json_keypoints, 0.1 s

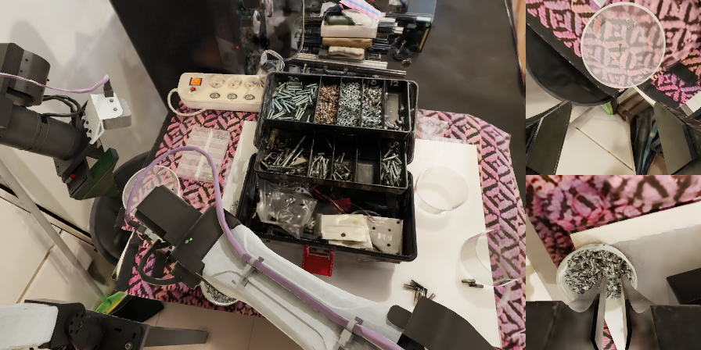R 171 84 69, 10 37 -92, 97 -24 1, 16. L 274 305 174, 27 -32 -91, -75 -66 1, 86. Camera 80 -86 646, 43 19 -88, 21 -97 -11
{"right": {"points": [158.3, 40.5, 180.3, 153.4, 88.7, 69.2, 187.9, 80.2, 69.6]}, "left": {"points": [241.4, 343.3, 282.7, 234.5, 269.3, 174.5, 314.0, 340.0, 173.4]}}

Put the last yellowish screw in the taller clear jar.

{"right": {"points": [159.0, 43.0, 168.6, 152.3, 87.8, 56.0, 187.7, 79.1, 56.3]}, "left": {"points": [241.2, 343.2, 282.7, 234.1, 269.0, 174.6, 314.0, 339.8, 173.5]}}
